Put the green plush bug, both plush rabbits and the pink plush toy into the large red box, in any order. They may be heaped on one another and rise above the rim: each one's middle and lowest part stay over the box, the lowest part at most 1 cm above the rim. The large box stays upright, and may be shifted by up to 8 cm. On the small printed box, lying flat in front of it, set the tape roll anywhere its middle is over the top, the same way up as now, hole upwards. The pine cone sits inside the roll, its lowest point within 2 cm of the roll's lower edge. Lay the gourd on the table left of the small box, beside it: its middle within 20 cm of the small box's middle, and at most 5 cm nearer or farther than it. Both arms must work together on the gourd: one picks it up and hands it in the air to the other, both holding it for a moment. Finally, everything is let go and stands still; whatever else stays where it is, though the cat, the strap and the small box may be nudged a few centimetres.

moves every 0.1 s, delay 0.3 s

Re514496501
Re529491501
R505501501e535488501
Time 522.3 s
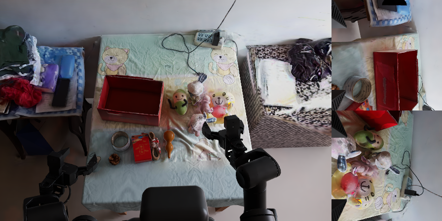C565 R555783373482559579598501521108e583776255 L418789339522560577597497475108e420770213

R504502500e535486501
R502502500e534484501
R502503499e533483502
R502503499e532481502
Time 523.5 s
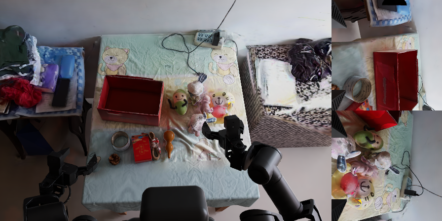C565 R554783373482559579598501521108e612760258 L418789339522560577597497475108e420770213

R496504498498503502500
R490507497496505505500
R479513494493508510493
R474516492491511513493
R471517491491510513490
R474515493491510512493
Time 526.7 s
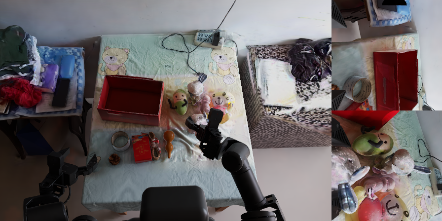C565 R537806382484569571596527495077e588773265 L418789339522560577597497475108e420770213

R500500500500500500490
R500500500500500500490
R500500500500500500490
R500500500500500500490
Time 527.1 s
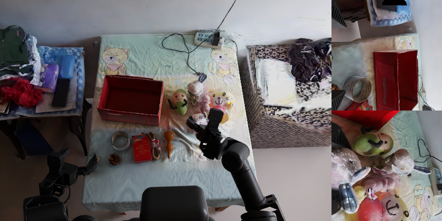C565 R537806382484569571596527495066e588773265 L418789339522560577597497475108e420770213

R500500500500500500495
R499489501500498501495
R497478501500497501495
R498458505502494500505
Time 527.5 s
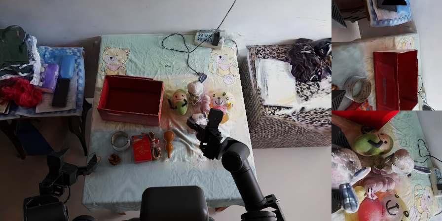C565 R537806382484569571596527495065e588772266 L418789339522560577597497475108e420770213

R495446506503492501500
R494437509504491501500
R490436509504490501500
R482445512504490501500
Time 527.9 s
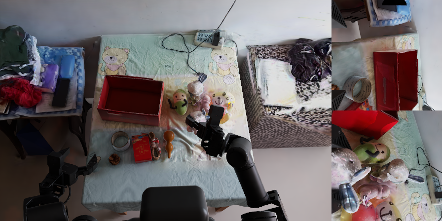C565 R534793381476568569596529504065e589770272 L418789339522560577597497475108e420770213

R474457514504490501500
R459474514503489502500
R449484515503489502500
R441495515502489502500
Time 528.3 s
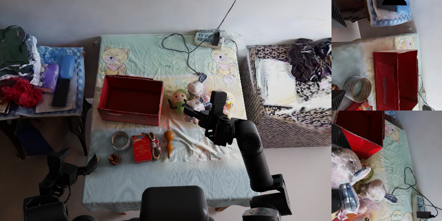C565 R527772385465565567593531519065e588765284 L418789339522560577597497475108e420770213

R438500516502489502500
R436503516502488501500
R436503516502488501500e479481527
R437502517502489502500e480478527
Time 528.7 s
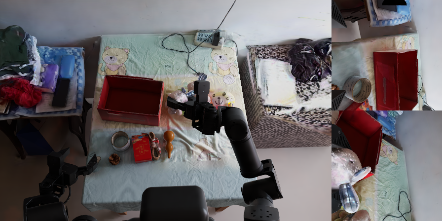C565 R504769392452561563588533534065e580760296 L418789339522560577597497475108e420770213

R438504517503489501500
R437504516503489501500
R437504516502489501500
R445510515502491501500e472471521
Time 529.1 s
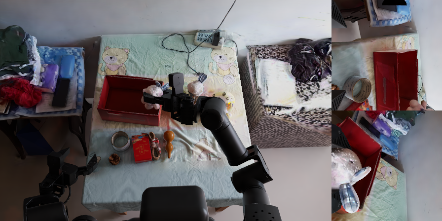C565 R478771399441558556580534549065e570753306 L418789339522560577597497475108e420770213

R452517514502492501500e473473517
R466533511501494499500
R475540508501496499500
R487546503
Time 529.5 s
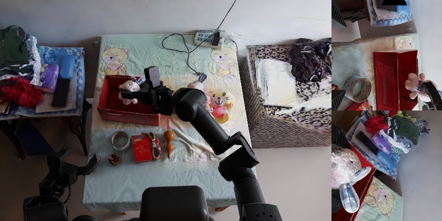C565 R455775405431554549571535561065e558745313 L418789339522560577597497475108e420770213

R495548501
R500538499e494499499
R502528499
R502511502
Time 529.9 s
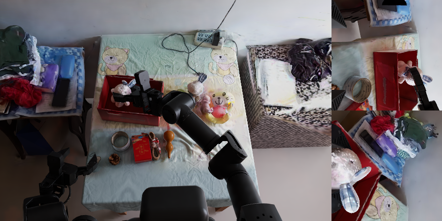C565 R448792407429553547568535564065e550742314 L418789339522560577597497475108e420770213

R502504501
R499498501
R499498501
hold
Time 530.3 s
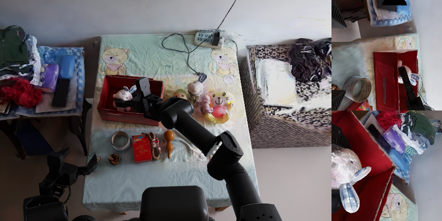C565 R448799407430555547569534564065e549742314 L418789339522560577597497475108e420770213

hold
hold
hold
R500499500500499500517
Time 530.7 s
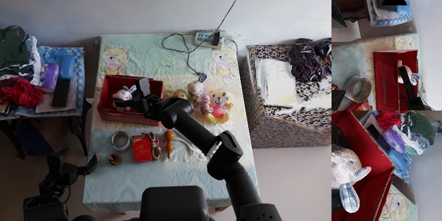C565 R448799407430554547569534564065e549742314 L418789339522560577597497475108e420770213

R500499500500499500517
R508494496500500500513
R516490491500500500505
R529482489
R537475487
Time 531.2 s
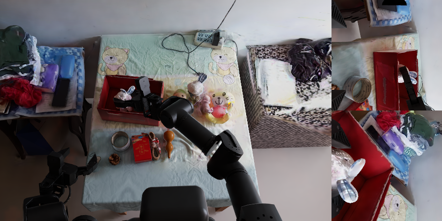C565 R448797406429554546568534565080e552742314 L418789339522560577597497475108e420770213

R538469493e548495502
R535469497e540489503
R527477501
R518484502
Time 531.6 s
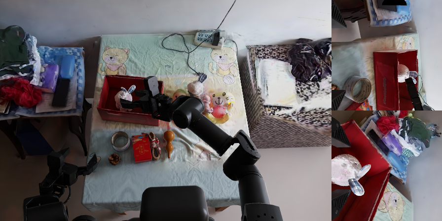C565 R460787401429554546568535564081e566744314 L418789339522560577597497475108e420770213

R510494501
R505498502
R503501501
R502501500
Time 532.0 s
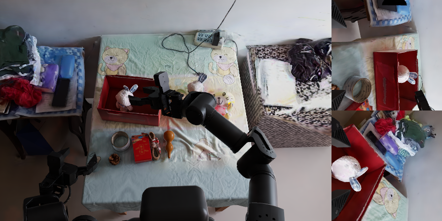C565 R467780401429554546568534565081e575741314 L418789339522560577597497475108e420770213

R502501500
R502501500
R502501501
R502501501
R502501501
R502501500
R502501500
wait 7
R508494501499503499500
R517487502499505498500
R531481505499508498500
R542482506498512497500
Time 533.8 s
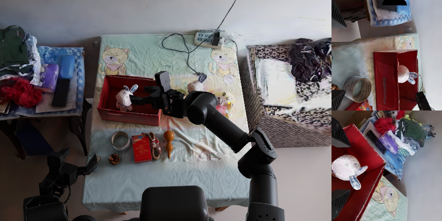C565 R469780401431555547570534563081e577741314 L418789339522560577597497475108e420770213

R552492506497514496500
R555502505497514495500
R560512506497514495507
R559515505497514496507
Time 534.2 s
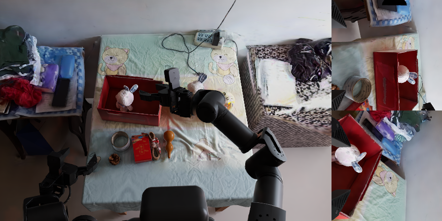C565 R485774403442560555580532550081e585741312 L418789339522560577597497475108e420770213

R561517506497515495508
R560516506497515495505e517509484
R559516507497515496505e513509486
R558519507496516496500
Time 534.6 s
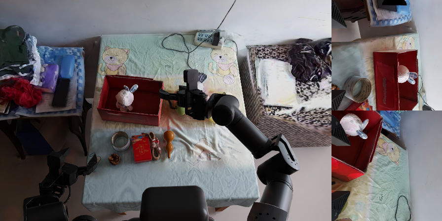C565 R510780406459566563591527530088e594743306 L418789339522560577597497475108e420770213

R547520510496516495500
R535521513497515495500
R516518513498511497500
R504516511498508498500
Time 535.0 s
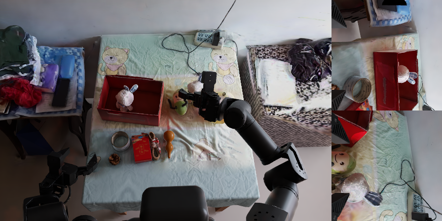C565 R535788410482572567598520505092e597745302 L418789339522560577597497475108e420770213

R498508506499504499500
R497501503
R499498502
R498498501
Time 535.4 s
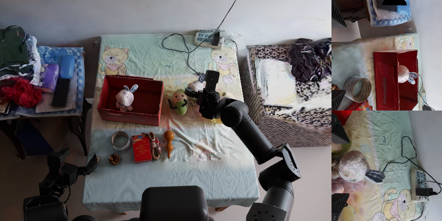C565 R538793413490574566598517495092e595746303 L418789339522560577597497475108e420770213

R498499501
R498499501
R497499501
R497499501
R498499501
R499499501
R498499501
R498499501
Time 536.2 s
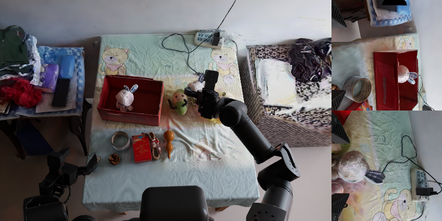C565 R538793413491574567598517495092e593747304 L418789339522560577597497475108e420770213

R499499501
R499499501
R498499501
R498499501
R498499501
R499499501
R499499501
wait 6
R498506505
R498513509
R497520513
R497522517
R497522517
R498520517
R499516514
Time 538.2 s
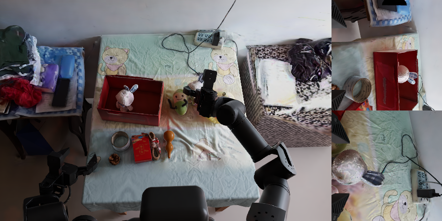C565 R537800418490574567598517495092e590747306 L418789339522560577597497475108e420770213

R499512510
R499506505499501500495
R499502501499501500495
R500499500500500500495
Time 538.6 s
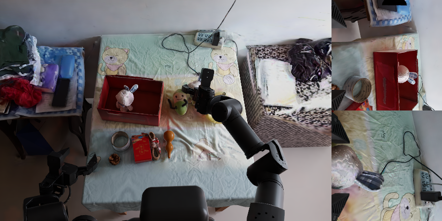C565 R537806424490574567598517495092e584746308 L418789339522560577597497475108e420770213

R501500500500500500490
R501500500500500500490
R502500500500500500490
R501500500500500500490
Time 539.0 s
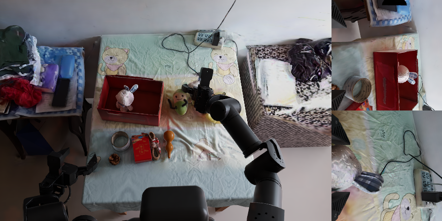C565 R536807425491574566598517495086e583746309 L418789339522560577597497475108e420770213

R502500500500500500490
R502501500500500500490
R502501500500500500490
R502501500500500499490
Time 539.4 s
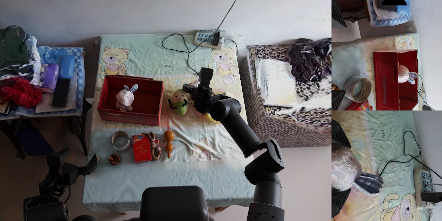C565 R536807425490574566598518495074e583746309 L418789339522560577597497475108e420770213

R502501499500500499490
R502501499499500500490
R502501499499500500495
R502501499500500500495
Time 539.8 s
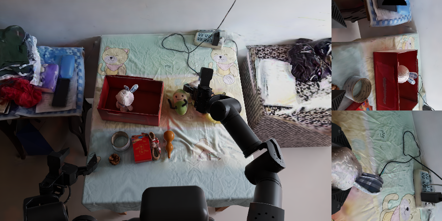C565 R536806425490574567598517495068e583746309 L418789339522560577597497475108e420770213

R502501499500500500495
R502501499500501500505
R502502499
R501502499
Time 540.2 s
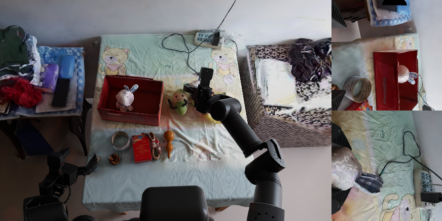C565 R536806425490574567598518495068e583745309 L418789339522560577597497475108e420770213

R501502499
hold
hold
hold
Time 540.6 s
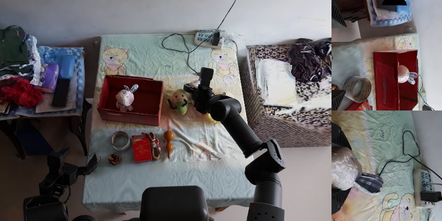C565 R536806425491574567598518494068e584745309 L418789339522560577597497475108e420770213

hold
R500491497500498500500
R500481495500496501500
R502462494501494502500
R502449494501493502500
R496442494502491503500
R489443492503490503500
R478453491503490503500
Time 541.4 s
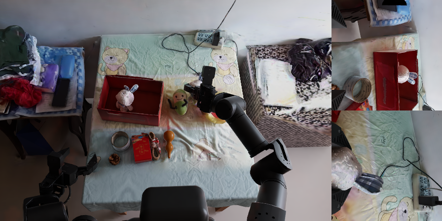C565 R535792420482574565598520504068e590742309 L418789339522560577597497475108e420770213

R469461490503490504500
R455473488502489504500
R444480488502489504500
R437487487501489504500
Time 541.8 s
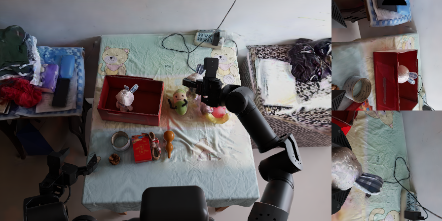C565 R528777417471572564596524516068e592738310 L418789339522560577597497475108e420770213

R437490487501489504500
R438491488502489503500e469503509
R438491487502489503500e468502508
R437492486501489504500
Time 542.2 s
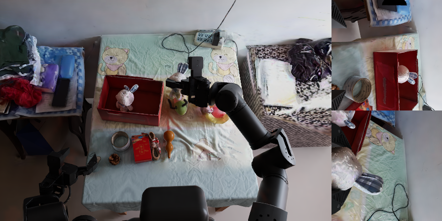C565 R502772412457568559590529532068e583738314 L418789339522560577597497475108e420770213

R439495488501489504500
R448503490501491503500
R458510492501493502500
R471523494501495501500
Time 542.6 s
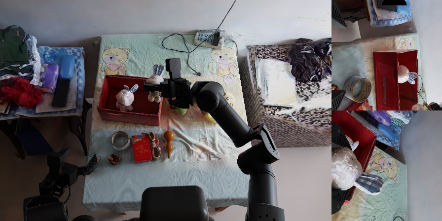C565 R477770407445565553583533546068e572738316 L418789339522560577597497475108e420770213

R480531496501496501500
R491542496
R497546497
R494544498e494507496
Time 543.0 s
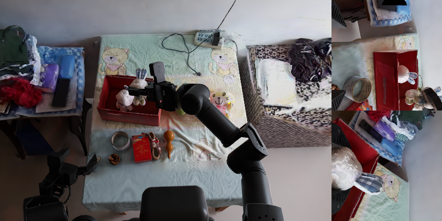C565 R466780406440563550579534552068e566740316 L418789339522560577597497475108e420770213

R489539499e488503498
R482527500
R478518501
R478510501
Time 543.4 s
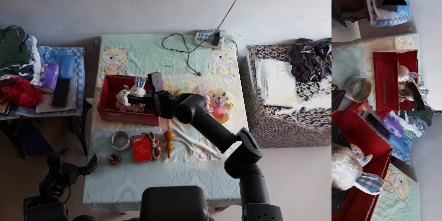C565 R464795405440563550579534551068e562742315 L418789339522560577597497475108e420770213

R482507501
R490504500
R496502499
hold
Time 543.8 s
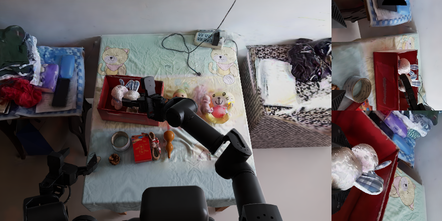C565 R457801406440563550579534551068e555742315 L418789339522560577597497475108e420770213

hold
hold
hold
hold
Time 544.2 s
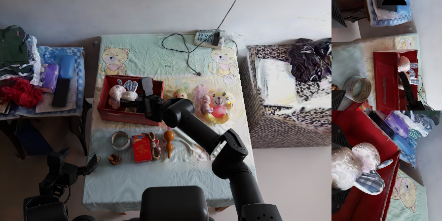C565 R456801406440563550579534552068e553742314 L418789339522560577597497475108e420770213

hold
R500499500500500500517
R500499500500500500517
R502490499500500500513
R504481497500500500505
R513468497
R520461495
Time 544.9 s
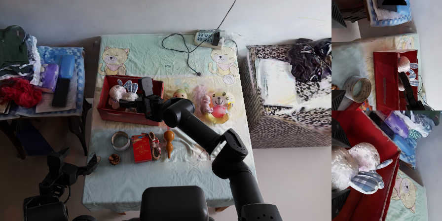C565 R456800405440563549579534552083e555742315 L418789339522560577597497475108e420770213

R527462497e536491506
R530467498e536490505
R526479500
R518486500
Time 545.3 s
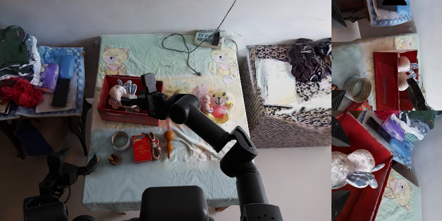C565 R462787403440563549578535552084e563740316 L418789339522560577597497475108e420770213

R509494499
R505498501
hold
hold
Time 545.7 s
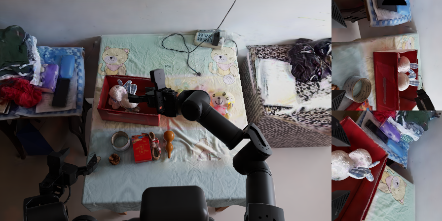C565 R469781403440563550579534552084e571738316 L418789339522560577597497475108e420770213

hold
R512502499499502498500
R523503498498504496500
R540506497498506493496
R551508495497508490500
R560510494497509489495
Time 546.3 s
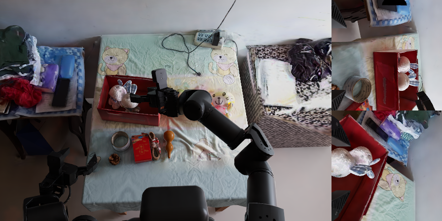C565 R474781402443565550581532549084e575738316 L418789339522560577597497475108e420770213

R562509494497509489494
R565510494496509488492
R564509493496509488493
R564509494496510488492
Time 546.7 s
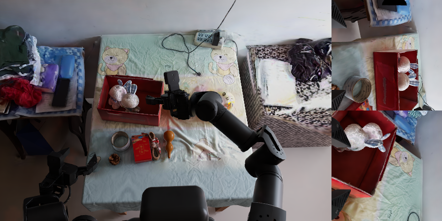C565 R497785399461575553590521537079e584738313 L418789339522560577597497475108e420770213

R564510493496510488494e519503489
R564511494497510488492e517503489
R563512494496510488495
R553517498496510487494
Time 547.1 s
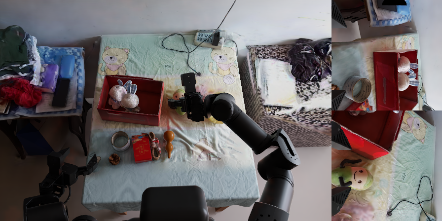C565 R523788397483583552597505523070e593738310 L418789339522560577597497475108e420770213

R544519502496510487500
R524519504496508490500
R510516506497506493500
R501509504499503497500
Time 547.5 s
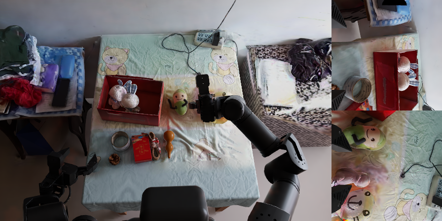C565 R545795395506587549599488509063e596738308 L418789339522560577597497475108e420770213

R500502502
hold
hold
hold
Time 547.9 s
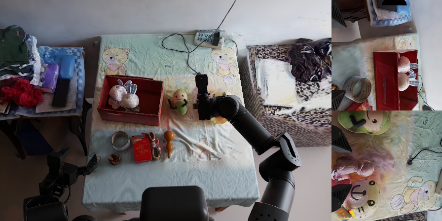C565 R548799397513588546598483504062e593738310 L418789339522560577597497475108e420770213

R500507505
R500515508
R500523510
R499526511
R499527512
R498526512
